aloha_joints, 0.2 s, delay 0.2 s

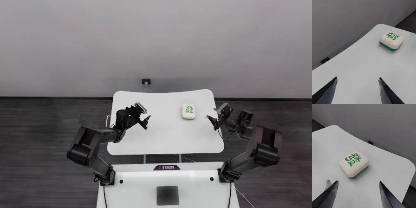R joints -21 89 27 19 -57 -38, 332 -282 144, 67 64 -39, 68 -73 -4, 65. L joints -19 90 25 41 23 18, 343 109 155, 64 -66 -40, -74 -67 -8, 67. Camera -105 47 1052, 49 0 -87, -2 -100 -1
[-0.339, 1.572, 0.443, 0.713, 0.402, 0.308, 0.76, -0.372, 1.555, 0.468, 0.328, -1.001, -0.658, 0.74]

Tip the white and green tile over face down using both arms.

[-0.379, 1.793, 0.690, 0.586, 0.568, 0.429, 0.66, -0.363, 1.765, 0.724, -0.033, -1.096, -1.021, 0.70]
